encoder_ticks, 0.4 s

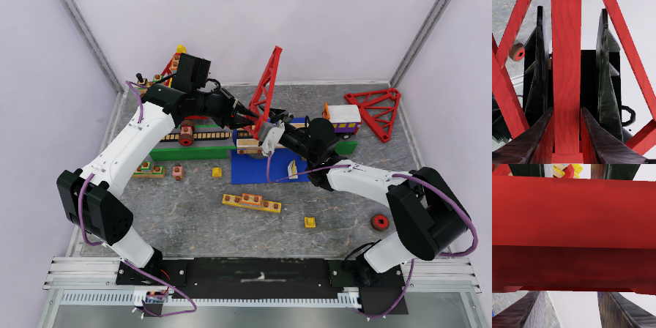R joints 33 91 45 52 -23 -49, 378 -7 261, 54 83 11, 48 -42 77, 33. L joints -26 96 95 -43 31 -78, 341 11 290, 33 -73 -60, 48 -42 77, 16. Camera -110 4 850, 49 3 -87, 1 -100 -3
2420,3085,2564,2645,1781,1495,33,1758,3141,3130,1559,2403,1156,16

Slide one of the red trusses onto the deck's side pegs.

2420,3088,2563,2658,1780,1496,34,1757,3142,3133,1557,2402,1155,1
